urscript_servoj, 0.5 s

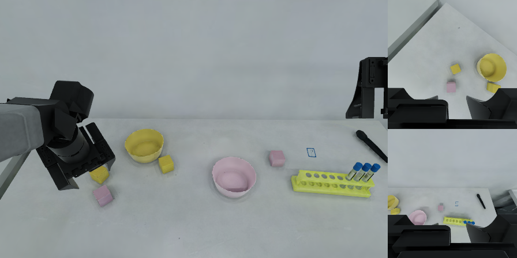R joints 1 72 72 -41 1 1, 338 -298 283, 74 0 -67, 0 -100 0, 73. L joints -6 86 60 -42 -13 -41, 313 282 115, 40 19 -90, 59 -80 9, 74. Camera -18 55 586, 72 -2 -69, -1 -100 1
servoj([0.0135, 1.2628, 1.2529, -0.7199, 0.0113, 0.0121]) # right
rq_move(2) # right
servoj([-0.1044, 1.4965, 1.0537, -0.7258, -0.2352, -0.7104]) # left
rq_move(0) # left

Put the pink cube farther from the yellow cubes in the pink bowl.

servoj([-0.1006, 1.5732, 1.0298, -0.6987, -0.2362, -0.7298]) # left
